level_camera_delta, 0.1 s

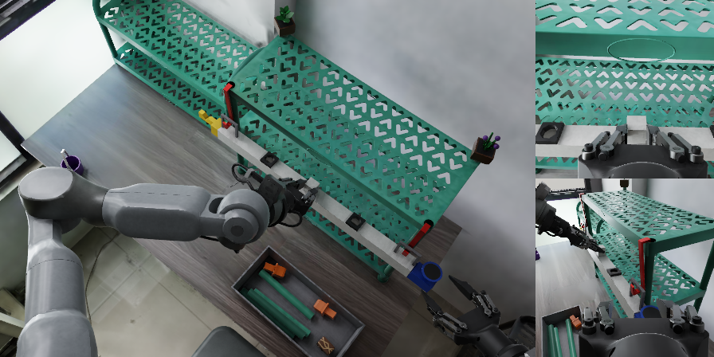R 323 927 216, -37 49 79, 90 0 43, 64. L 100 1013 466, 51 66 55, 76 -5 -65, 26. Camera 1320, 0 90 43, 100 0 0

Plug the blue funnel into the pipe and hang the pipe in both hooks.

R502501499500500500501 L498509500499500500474
